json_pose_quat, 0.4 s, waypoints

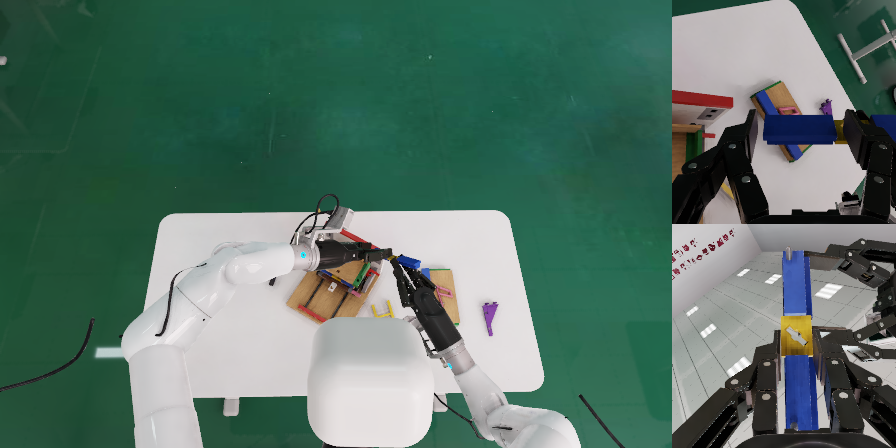R 550 -146 325, 82 53 19, -56 71 42, 24. L 585 -99 317, 37 -72 -59, -47 -69 55, 66. Camera 75 8 1393, 47 1 -88, 4 -100 1
{"right": {"position": [0.550, -0.146, 0.325], "rotation": [0.675, -0.040, 0.633, 0.377], "gripper": 0.024}, "left": {"position": [0.585, -0.099, 0.317], "rotation": [0.361, 0.877, -0.153, 0.277], "gripper": 0.066}}

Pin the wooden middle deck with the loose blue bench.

{"right": {"rotation": [0.675, -0.039, 0.633, 0.378], "gripper": 0.000}, "left": {"position": [0.590, -0.107, 0.310], "rotation": [0.360, 0.877, -0.154, 0.278], "gripper": 0.067}}
